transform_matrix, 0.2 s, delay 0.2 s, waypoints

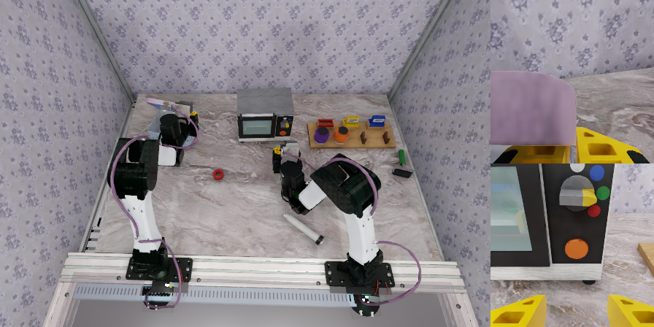R 408 -94 75, 99 5 -14, 5 -100 0, 39. L 540 253 116, 96 -21 -20, -21 -98 1, 3. Camera -167 13 906, 53 4 -85, 3 -100 -2
right matrix: 0.143 0.045 0.989 0.408 0.005 -0.999 0.045 -0.094 0.990 -0.002 -0.143 0.075; gripper: 0.039
left matrix: 0.201 -0.214 0.956 0.540 -0.037 -0.977 -0.211 0.253 0.979 0.007 -0.204 0.116; gripper: 0.003

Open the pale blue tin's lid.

right matrix: 0.145 0.042 0.989 0.408 0.009 -0.999 0.041 -0.095 0.989 0.003 -0.145 0.075; gripper: 0.040
left matrix: 0.361 -0.206 0.909 0.542 -0.079 -0.978 -0.191 0.251 0.929 -0.003 -0.369 0.112; gripper: 0.000
